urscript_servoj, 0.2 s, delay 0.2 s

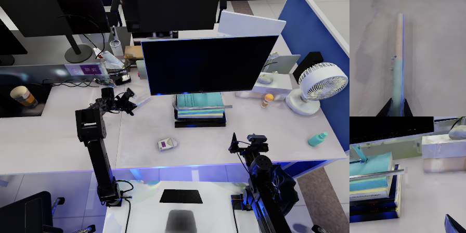R joints 4 17 1 11 2 7, 261 -286 163, 99 6 -12, 5 -99 -13, 88. L joints 9 125 84 -18 41 48, 508 279 32, 47 -57 -67, -76 -65 2, 10. Camera -129 20 957, 52 2 -85, 3 -100 -1
servoj([0.0754, 0.2932, 0.0255, 0.1873, 0.0268, 0.1281]) # right
rq_move(0) # right
servoj([0.1637, 2.1805, 1.4689, -0.3180, 0.7086, 0.8454]) # left
rq_move(227) # left

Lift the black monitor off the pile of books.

servoj([0.1621, 2.1805, 1.4721, -0.3205, 0.7189, 0.8476]) # left
rq_move(254) # left
